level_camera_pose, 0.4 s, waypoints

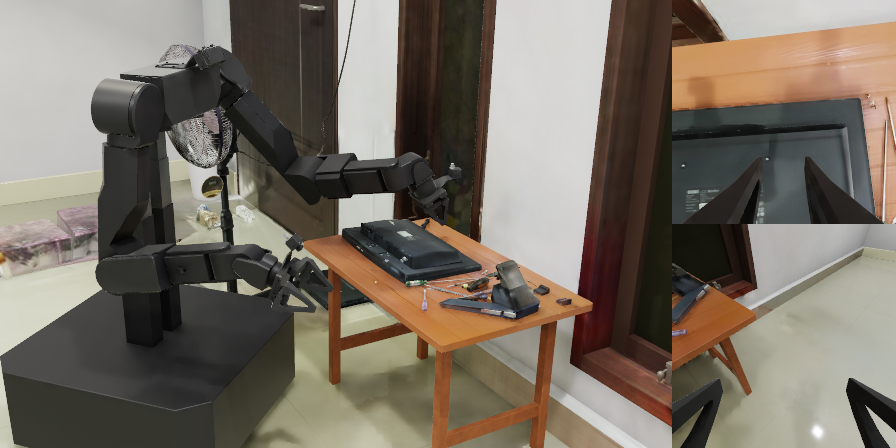R -35 701 1478, 89 34 -32, -34 1 -94, 99. L 270 692 1933, 44 88 17, 36 0 -93, 32. Camera 805, 0 34 94, 100 0 0
R491675620589534468466501406099 L567673733544588517536500407032

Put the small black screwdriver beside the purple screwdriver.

L566676768531589534575500434035
